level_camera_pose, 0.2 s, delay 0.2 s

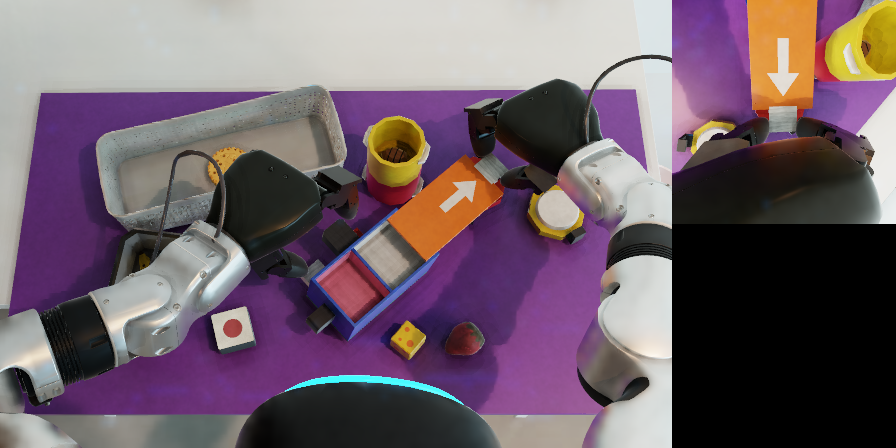R 152 789 381, -33 94 -1, -65 -22 73, 24, tips -30 68 135, -29 99 127, -56 41 57. L -22 745 283, 40 92 3, 64 -31 70, 53, tips 6 52 133, 7 114 137, 44 42 57. Camera 855, -1 93 37, 100 1 0
R538697345467594499435478573024t500500500i500500500m500500500 L495686321540592503564469570053t500500500i500500500m500500500

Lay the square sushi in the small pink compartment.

R538697345466594499436478573000t500501500 L495682316544589516571455555059
